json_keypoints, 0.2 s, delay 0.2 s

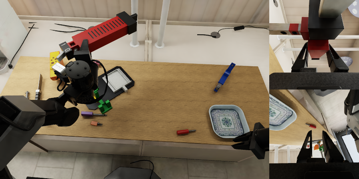R 232 -335 164, 6 48 -88, -84 49 21, 21. L 459 182 349, 98 17 1, -1 0 100, 38. Camera 40 -6 774, 53 4 -85, 7 -100 0
{"right": {"points": [225.3, -392.7, 269.4, 249.4, -345.5, 159.8, 214.5, -325.2, 168.6]}, "left": {"points": [340.8, 161.0, 348.3, 458.8, 181.6, 377.9, 459.2, 181.8, 320.4]}}

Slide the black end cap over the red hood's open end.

{"right": {"points": [225.2, -392.6, 269.2, 249.7, -345.7, 159.4, 214.0, -325.0, 168.4]}, "left": {"points": [340.3, 161.0, 335.6, 458.5, 181.0, 359.6, 458.7, 181.0, 312.7]}}
